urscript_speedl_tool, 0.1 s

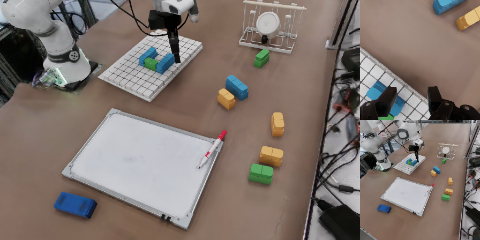R -78 606 812, 4 100 -2, 9 -2 -100, 48. Camera 740, -8 77 63, 99 11 0

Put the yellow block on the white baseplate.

speedl(in_tool([0.270, 0.111, 0.020, 0.01, 0.01, 1.65]), a=5)
rq_move(62)
